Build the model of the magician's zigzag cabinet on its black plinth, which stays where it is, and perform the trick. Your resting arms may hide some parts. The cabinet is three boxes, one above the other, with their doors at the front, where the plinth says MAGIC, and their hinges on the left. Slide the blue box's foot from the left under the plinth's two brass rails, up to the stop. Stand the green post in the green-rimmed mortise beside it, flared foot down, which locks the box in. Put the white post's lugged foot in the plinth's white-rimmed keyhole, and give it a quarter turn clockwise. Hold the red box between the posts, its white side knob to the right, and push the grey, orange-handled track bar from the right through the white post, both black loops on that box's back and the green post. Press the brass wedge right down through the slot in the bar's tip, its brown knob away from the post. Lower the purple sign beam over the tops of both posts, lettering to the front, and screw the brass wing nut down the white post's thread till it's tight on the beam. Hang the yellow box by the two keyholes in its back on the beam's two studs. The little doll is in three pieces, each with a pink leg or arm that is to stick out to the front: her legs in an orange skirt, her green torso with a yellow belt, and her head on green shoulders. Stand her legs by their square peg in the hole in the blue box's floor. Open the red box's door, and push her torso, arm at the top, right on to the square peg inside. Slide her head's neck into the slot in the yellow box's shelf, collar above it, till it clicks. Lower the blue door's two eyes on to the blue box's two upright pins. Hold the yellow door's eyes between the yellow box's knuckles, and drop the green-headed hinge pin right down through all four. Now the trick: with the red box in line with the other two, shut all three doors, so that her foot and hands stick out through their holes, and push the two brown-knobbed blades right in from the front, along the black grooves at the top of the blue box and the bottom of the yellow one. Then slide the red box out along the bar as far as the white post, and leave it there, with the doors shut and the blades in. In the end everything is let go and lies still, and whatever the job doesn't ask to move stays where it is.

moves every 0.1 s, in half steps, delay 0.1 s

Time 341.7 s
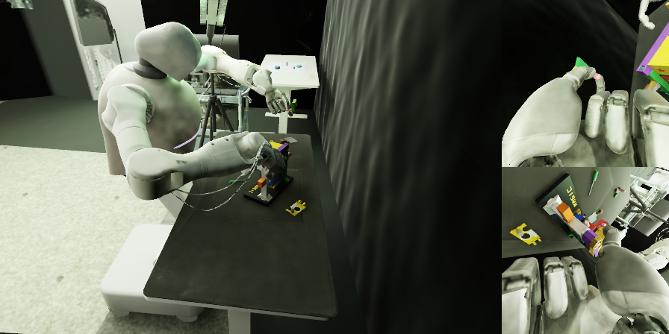C532 R515652496481580557405471509094e432610419 L543617561529501404524597508008e446584644

L505478498520514480494e507492495
L505482498517510484494e505494496
L504486500512508488494e503494497
L503490501509506492494e504496498
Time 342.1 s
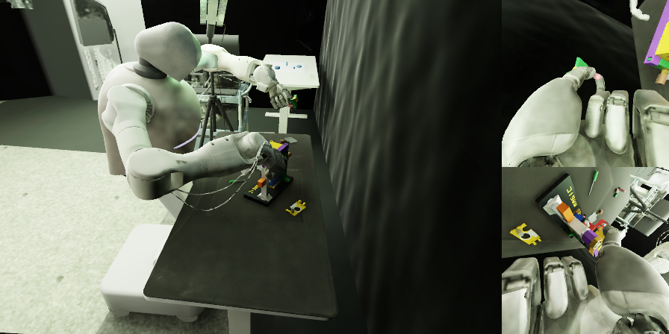C532 R515652496481580557405471509094e432610419 L544612560521511403539590518008e447582644

L500494500505504496494e502498499
Le502498499
hold
hold
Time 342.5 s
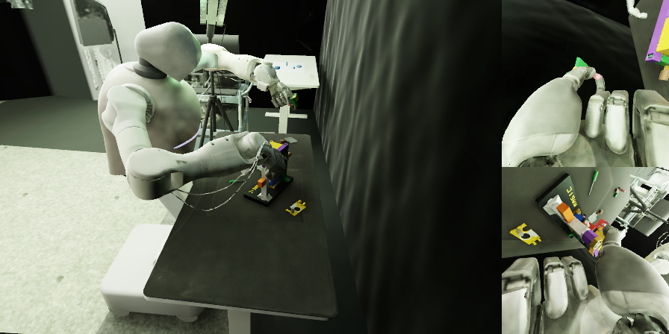C532 R515652496481580557405471509094e432610419 L544611560519513403542589520008e447582643

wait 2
L502500499e502500499
L504502500503502497494e504500498
L505506502508502494494e505502496
L510510502509504492494e507506495
